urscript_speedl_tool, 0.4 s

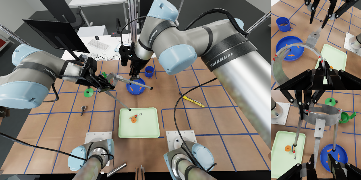R -47 392 265, -38 92 -4, -15 -2 99, 32. L -158 399 201, 64 77 2, 37 -28 -89, 6. Camera 813, -5 91 41, 100 5 0

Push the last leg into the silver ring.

speedl(in_tool([-0.004, 0.000, -0.009, 0.00, -0.02, 0.00]), a=5) # right
rq_move(163) # right
speedl(in_tool([0.000, 0.000, 0.000, 0.00, 0.00, 0.00]), a=5) # left
rq_move(255) # left
